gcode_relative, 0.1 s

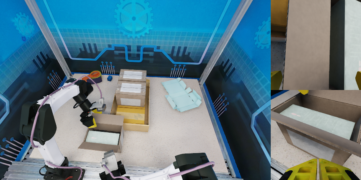R 65 63 133, 81 40 -42, 45 -90 0, 2. L 255 169 137, -36 -50 -79, -91 0 42, 92. Camera -83 -67 818, 65 4 -76, 6 -100 0

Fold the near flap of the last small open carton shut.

T1 G91 G1 X0.3 Y0.5 Z-0.7 A0.0 B0.0 C0.0 S0.9
T2 G91 G1 X0.0 Y0.0 Z0.0 A-0.1 B-0.1 C0.0 S93.0
